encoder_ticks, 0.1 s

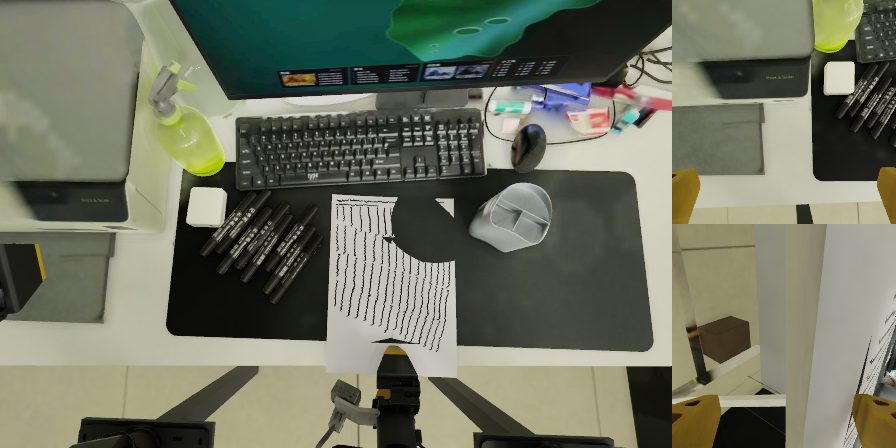R joints 89 110 35 -16 55 -2, 135 -78 -19, 81 -1 -59, 59 4 81, 68. L joints 12 76 97 -84 6 11, 271 351 315, 47 1 -88, 0 -100 -1, 94. Camera 240 7 672, 19 2 -98, 3 -100 -2
3065,3303,2451,1866,2669,2030,68,2185,2913,3153,1097,2114,2177,94

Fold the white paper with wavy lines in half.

3068,3326,2457,1889,2664,2037,67,2185,2913,3153,1097,2114,2177,94
